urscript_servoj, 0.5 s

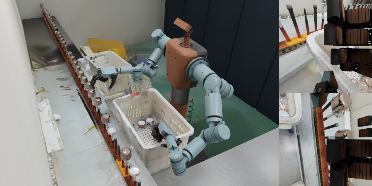R joints 142 -112 31 58 -53 -64 -103, 572 -77 414, 15 14 -98, -91 41 -8, 92, tips -76 -59 118, -100 -163 117, -77 -178 112, -14 -82 62, 5 -92 53. L joints -125 -40 -75 48 -118 -126 -32, 362 421 285, 60 -4 -80, -3 -100 2, 5, tips -72 83 100, -71 112 107, -37 87 75, -12 82 61, 8 92 53. Camera 784 1241 1264, -28 -78 -56, -94 34 0
servoj([2.4743, -1.9626, 0.5449, 1.0198, -0.9309, -1.1137, -1.7979]) # right
rq_move(93) # right
set_thumb([-0.076, -0.059, 0.118]) # right
set_index([-0.100, -0.163, 0.117]) # right
set_middle([-0.077, -0.178, 0.112]) # right
set_ring([-0.014, -0.082, 0.062]) # right
set_little([0.005, -0.092, 0.053]) # right
servoj([-2.1818, -0.6992, -1.3093, 0.8435, -2.0608, -2.2037, -0.5517]) # left
rq_move(247) # left
set_thumb([-0.072, 0.083, 0.100]) # left
set_index([-0.071, 0.112, 0.107]) # left
set_middle([-0.037, 0.087, 0.075]) # left
set_ring([-0.012, 0.082, 0.061]) # left
set_little([0.008, 0.092, 0.053]) # left

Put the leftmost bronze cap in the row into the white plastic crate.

servoj([2.7489, -2.0001, 0.4209, 0.6361, -0.6107, -0.6918, -1.7727]) # right
rq_move(89) # right
set_middle([-0.077, -0.177, 0.113]) # right
rq_move(255) # left
